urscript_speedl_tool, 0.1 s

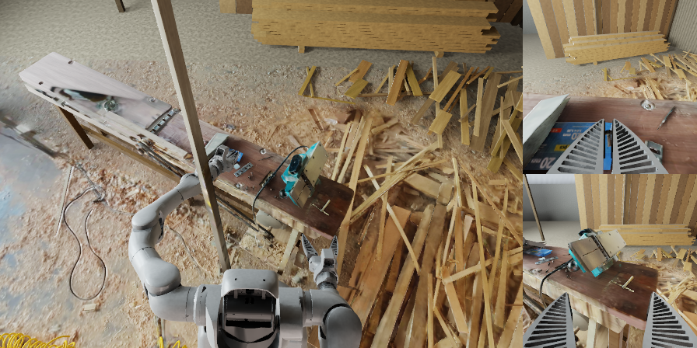R 253 1194 487, 4 39 92, 100 0 -4, 119. L -113 1278 977, 35 50 79, 91 1 -41, 10. Camera 1346, 1 83 55, 100 -2 0

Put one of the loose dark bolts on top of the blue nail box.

speedl(in_tool([0.000, 0.000, 0.000, 0.00, 0.00, 0.00]), a=5) # right
rq_move(2) # right
speedl(in_tool([0.022, -0.030, 0.047, 0.17, 0.16, -0.12]), a=5) # left
rq_move(255) # left
